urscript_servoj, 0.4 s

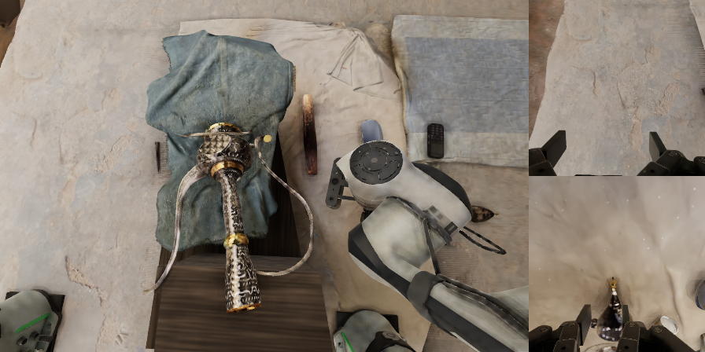R joints -21 4 29 -154 -43 142 -32, 365 -478 54, -5 -39 -92, 98 -20 3, 36. L joints 4 -64 7 -162 2 125 7, 345 528 381, 46 -1 -89, 0 -100 1, 88. Camera 297 -196 685, 20 3 -98, 5 -100 -2
servoj([-0.3679, 0.0722, 0.5040, -2.6828, -0.7503, 2.4794, -0.5623]) # right
rq_move(152) # right
servoj([0.0648, -1.1211, 0.1154, -2.8345, 0.0386, 2.1739, 0.1153]) # left
rq_move(0) # left

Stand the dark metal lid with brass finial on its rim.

servoj([-0.3619, 0.2339, 0.4556, -2.6068, -0.8600, 2.4935, -0.4840]) # right
rq_move(151) # right
